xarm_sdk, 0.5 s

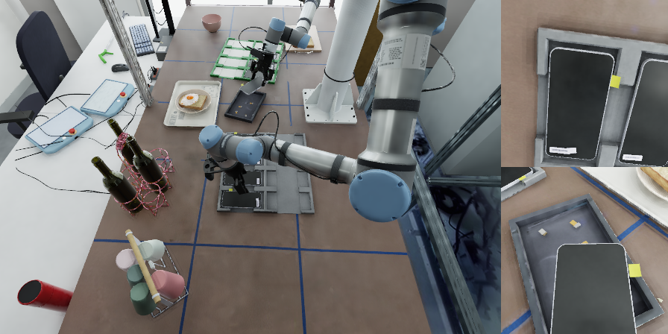R 380 -97 76, 30 36 -88, 75 -67 -2, 76. L 416 572 98, -32 -5 -95, 12 -99 1, 88. Camera 369 1127 995, 3 -58 -82, -100 -4 -1
right.set_servo_cartesian([380.0, -96.7, 75.7, -179.0, -28.2, 47.8])
right.set_gripper_position(738)
left.set_servo_cartesian([416.0, 572.4, 98.0, 179.3, 18.8, 6.9])
left.set_gripper_position(850)

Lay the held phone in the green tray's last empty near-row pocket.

right.set_servo_cartesian([343.8, -297.9, 73.8, -179.5, -28.6, 23.8])
right.set_gripper_position(346)
left.set_servo_cartesian([412.1, 600.3, 95.5, 179.8, 18.6, -0.1])
